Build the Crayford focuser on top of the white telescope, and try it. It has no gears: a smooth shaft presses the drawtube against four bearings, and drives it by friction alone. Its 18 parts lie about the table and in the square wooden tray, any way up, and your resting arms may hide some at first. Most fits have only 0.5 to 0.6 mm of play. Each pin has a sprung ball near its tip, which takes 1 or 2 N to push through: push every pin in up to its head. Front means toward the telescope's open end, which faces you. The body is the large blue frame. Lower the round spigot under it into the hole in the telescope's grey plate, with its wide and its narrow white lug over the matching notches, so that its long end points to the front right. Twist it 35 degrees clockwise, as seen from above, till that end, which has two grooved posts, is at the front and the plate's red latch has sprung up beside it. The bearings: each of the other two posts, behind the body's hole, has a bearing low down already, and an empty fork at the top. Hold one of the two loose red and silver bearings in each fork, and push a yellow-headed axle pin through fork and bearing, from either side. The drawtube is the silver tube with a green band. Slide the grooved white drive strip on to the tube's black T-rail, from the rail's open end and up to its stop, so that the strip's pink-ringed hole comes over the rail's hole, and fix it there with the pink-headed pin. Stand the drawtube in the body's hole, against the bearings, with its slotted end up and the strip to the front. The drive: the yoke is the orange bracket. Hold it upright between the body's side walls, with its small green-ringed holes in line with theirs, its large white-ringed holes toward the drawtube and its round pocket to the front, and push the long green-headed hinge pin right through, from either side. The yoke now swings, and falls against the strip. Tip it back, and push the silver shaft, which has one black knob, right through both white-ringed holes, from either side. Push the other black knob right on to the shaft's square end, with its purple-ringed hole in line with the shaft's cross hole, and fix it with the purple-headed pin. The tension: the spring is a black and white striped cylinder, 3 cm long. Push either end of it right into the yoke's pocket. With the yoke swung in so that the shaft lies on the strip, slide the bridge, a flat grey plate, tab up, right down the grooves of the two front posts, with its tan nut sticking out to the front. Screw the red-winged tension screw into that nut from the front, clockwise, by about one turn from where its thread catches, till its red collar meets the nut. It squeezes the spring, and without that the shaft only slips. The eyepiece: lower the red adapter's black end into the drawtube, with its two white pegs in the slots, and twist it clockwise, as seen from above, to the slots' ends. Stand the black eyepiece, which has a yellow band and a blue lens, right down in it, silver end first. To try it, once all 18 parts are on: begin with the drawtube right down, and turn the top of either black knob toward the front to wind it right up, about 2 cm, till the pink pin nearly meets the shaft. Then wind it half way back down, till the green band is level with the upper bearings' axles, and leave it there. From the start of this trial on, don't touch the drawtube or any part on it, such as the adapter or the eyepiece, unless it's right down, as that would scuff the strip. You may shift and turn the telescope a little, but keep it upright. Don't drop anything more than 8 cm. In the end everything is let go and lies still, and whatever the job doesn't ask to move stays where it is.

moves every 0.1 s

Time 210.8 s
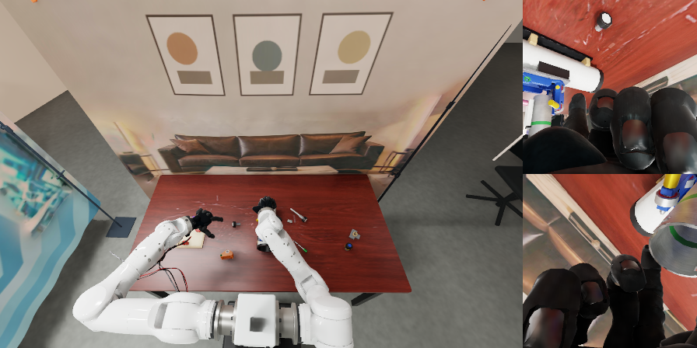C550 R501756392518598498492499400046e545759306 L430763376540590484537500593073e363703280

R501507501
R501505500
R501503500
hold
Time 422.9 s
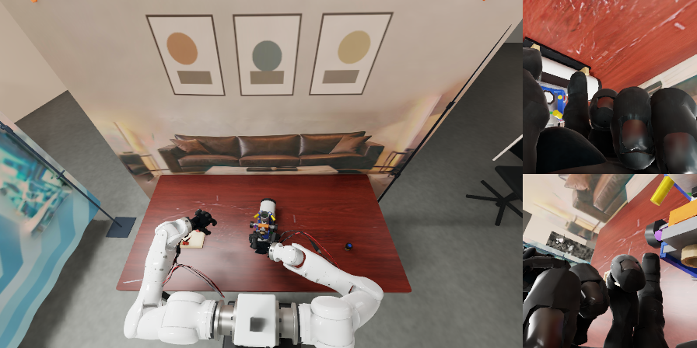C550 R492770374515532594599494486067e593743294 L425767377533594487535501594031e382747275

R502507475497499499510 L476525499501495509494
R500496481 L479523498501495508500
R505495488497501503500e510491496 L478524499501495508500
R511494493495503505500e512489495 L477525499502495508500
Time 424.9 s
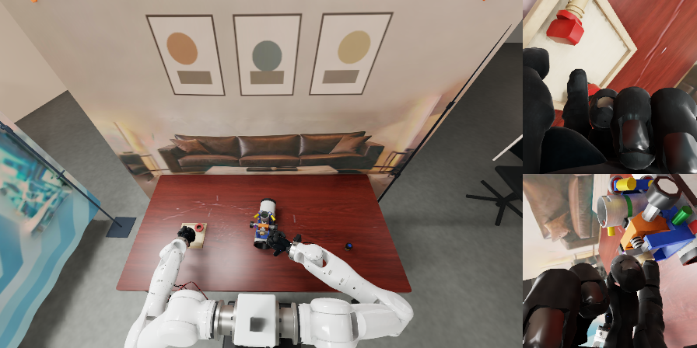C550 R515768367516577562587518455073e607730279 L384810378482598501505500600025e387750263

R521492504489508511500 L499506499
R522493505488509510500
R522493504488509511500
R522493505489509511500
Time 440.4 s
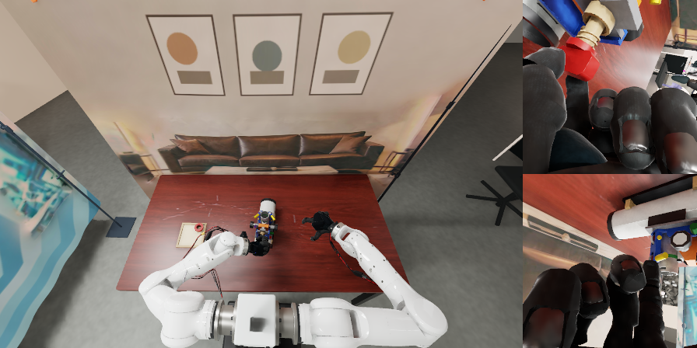C550 R554762372460591488531501405073e615707271 L492780362505587549600497494009e388744301

L500500505
L501500506
L503500505501500499500
L503500506
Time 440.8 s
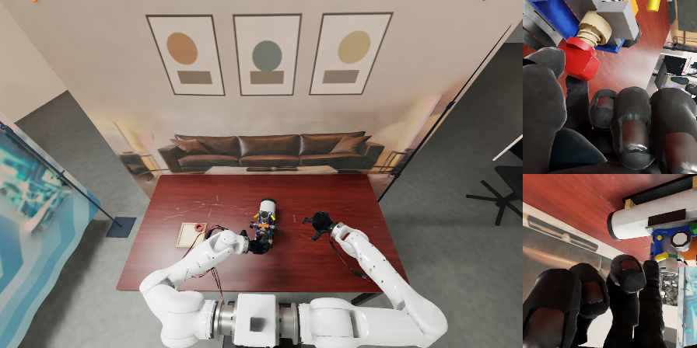C550 R554762372460591488531501405073e615707271 L493780364505587549600497495009e388744302

L502500505e499495506
L501500504e498495506
L500499502
hold
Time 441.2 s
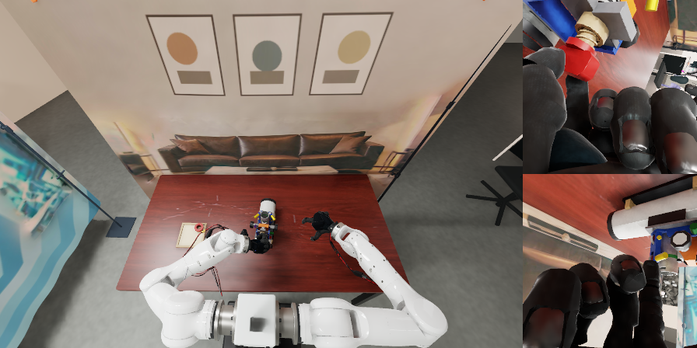C550 R554762372460591488531501405073e615707271 L493780365505587549600497494009e388743304

hold
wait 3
L499500501501500504500
L499500500501500508500
L500500500502500512500
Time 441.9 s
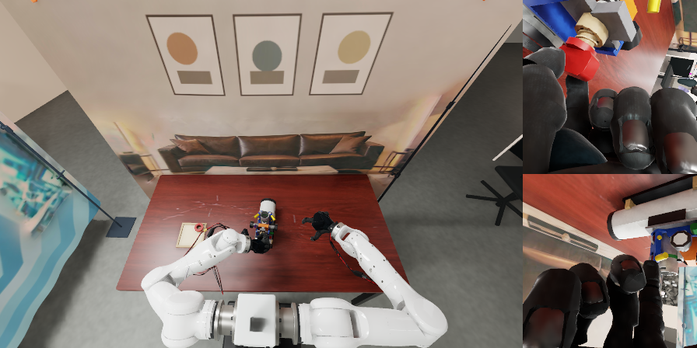C550 R554762372460591488531501405073e615707271 L493780365499586550600505495009e390743306

L500500500502501514500
L500500500502501517500e513492526
L500499500502500519500e515486532
L499498501503501520500
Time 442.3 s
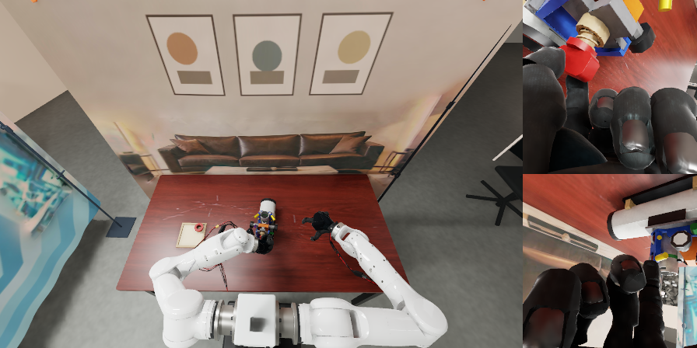C550 R554762372460591488531501405073e615707271 L492780365478582552596528496009e396739316

L500498502503502519500
L499498503503502520500
L499497503504502521500e524453544
L499497503504502521500
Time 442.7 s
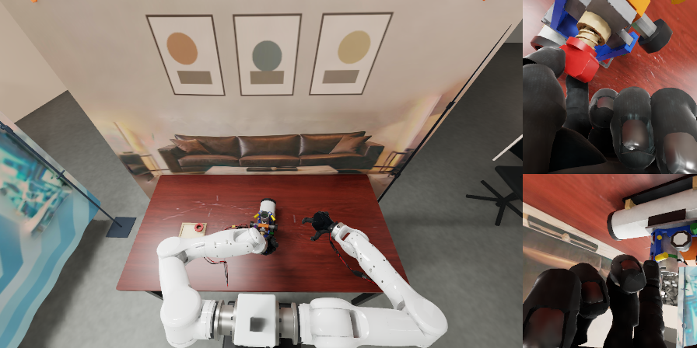C550 R554762372460591488531501405073e615707271 L491781365457572554585553497008e404725332

L500496504504502520500
L501496504504502520500e537464527
L501496504504502520500e541463524
L501496504504502520500
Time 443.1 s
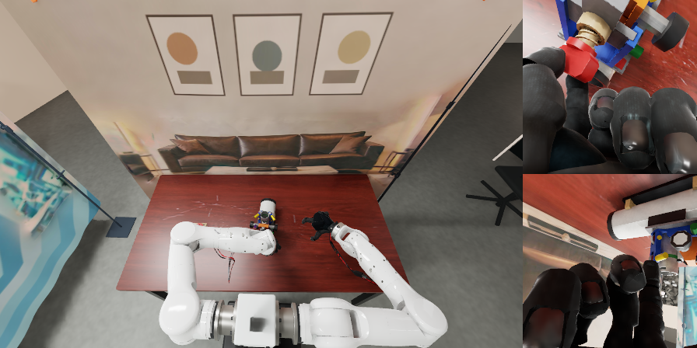C550 R554762372460591488531501405073e615707271 L490780365439556557567574498008e418711341

L501496503504501520500
L502496503504501520500
L502496503503502519500e552463507
L502497503503502518500e551462503
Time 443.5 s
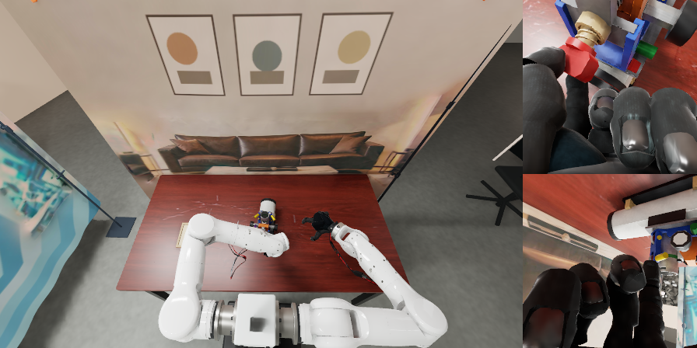C550 R554762372460591488531501405073e615707271 L489780365427536559545589501008e436701345

L501495504504502517500
L502496504504502514500
L503497503503501511500
L502498503502501506500e522486495
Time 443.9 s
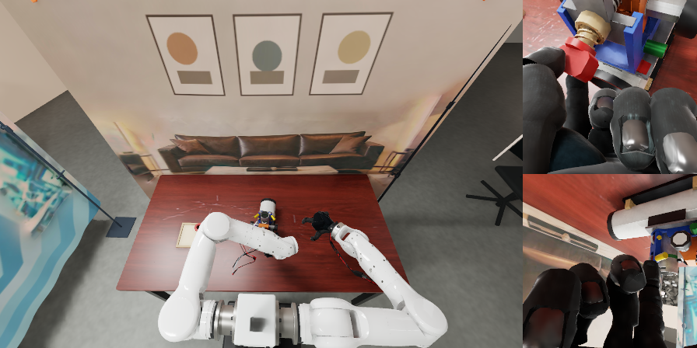C550 R554762372460591488531501405073e615707271 L489779365423521560529596503008e449694343

L502498503e512488497
L501497503
L501498503
L501498503
L501498503
L500498502
L500499502
L500499502
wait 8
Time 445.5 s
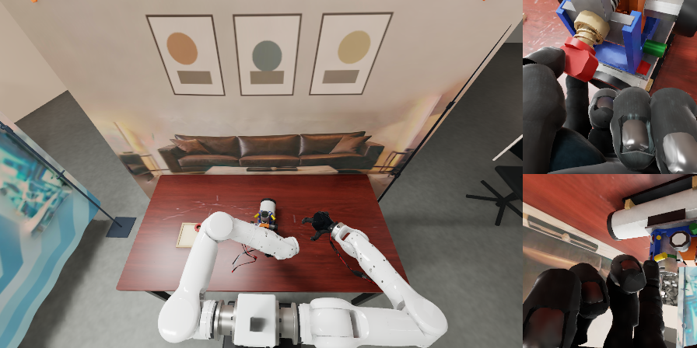C550 R554762372460591488531501405073e615707271 L490779365423520561528596504008e451692343

L500499501500500500521
L500499501500500500521
L500500500500500500511
L500502497
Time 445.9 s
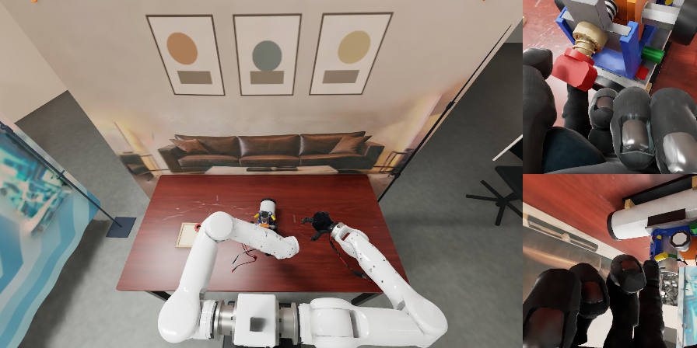C550 R554762372460591488531501405073e615707271 L490778366423519561528596505022e452692343

L500502498
L500502498
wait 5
L503499493
L506499487
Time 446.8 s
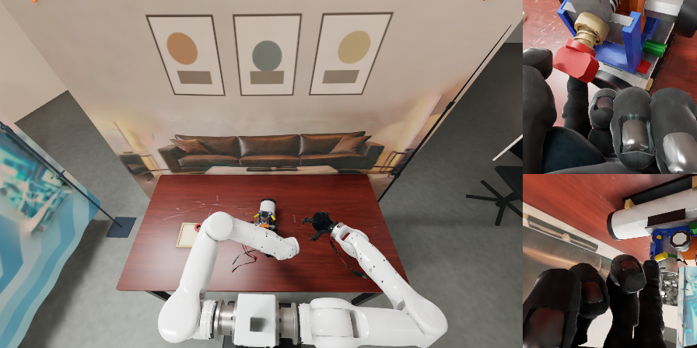C550 R554762372460591488531501405073e615707271 L490779364423520560528596504022e453691342

L511497481
L514496477e522487492
L512494477496498501500e519485493
L508491479492494501500
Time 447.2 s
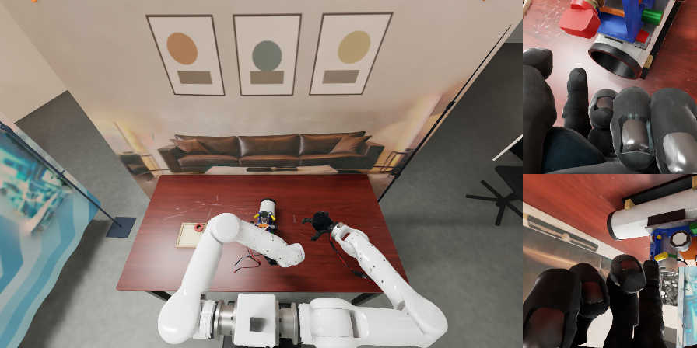C550 R554762372460591488531501405073e615707271 L493778354421523556527596499022e458688340

L505489487489490499500
L503489490487488498500
L500488493487487498500
L499488495488486498500
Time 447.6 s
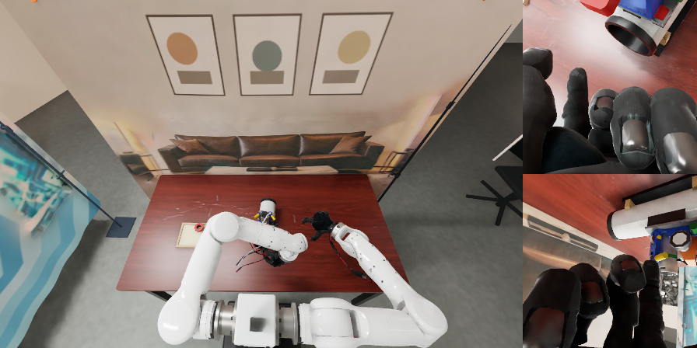C550 R554762372460591488531501405073e615707271 L494774348413533537529594485022e457686340

L498488496488486498500
L496488497488486498500
L495488496487486498500e464560514
L495492491482484497500e471548510
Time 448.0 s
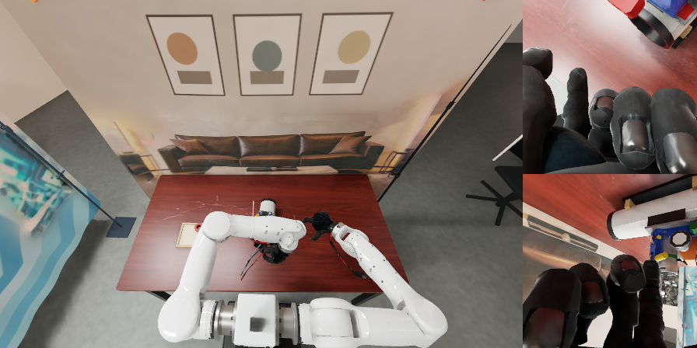C550 R554762372460591488531501405073e615707271 L493768345409538515534591475022e450693343

L493494491482483496500e480521504
L493492495486484497500
L493490497488484498500
L492489499489484499500
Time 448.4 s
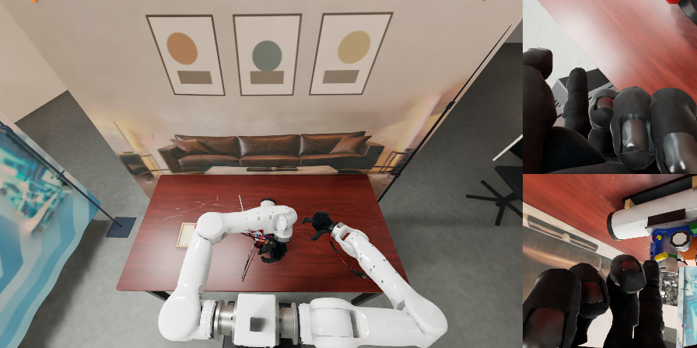C550 R554762372460591488531501405073e615707271 L491765341410542485545582464022e444698344

L490490499489484500500
L490490499489485500500e488487501
L489490499489484499500e487486500
L489489501490484500500
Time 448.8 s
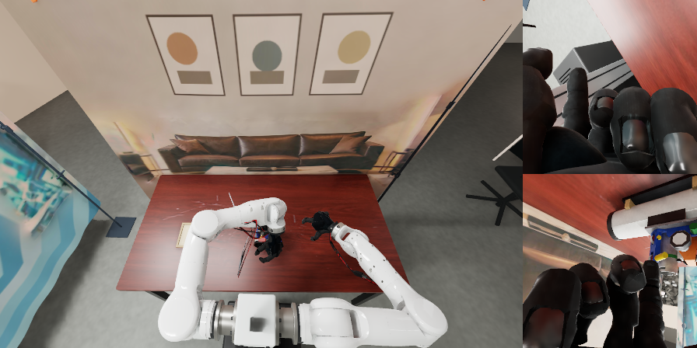C550 R554762372460591488531501405073e615707271 L488760339417538459554575461022e438695345

L488490501490484500500
L488491500490484500500
L488491499490483499500
L488491499489483500500
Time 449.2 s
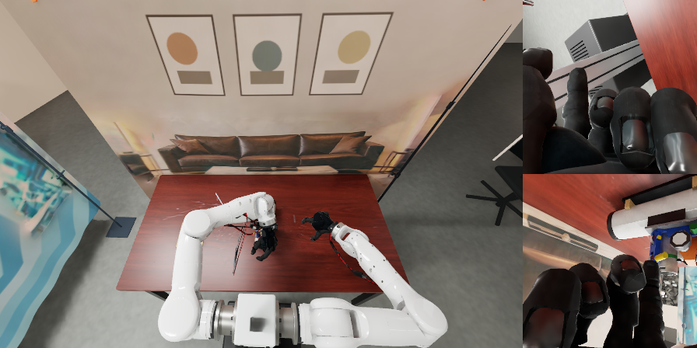C550 R554762372460591488531501405073e615707271 L485756338429531436563568463022e430695345

L488491498489483500500
L487493499489483500500
L486492499489483499500
L486493499489483500500
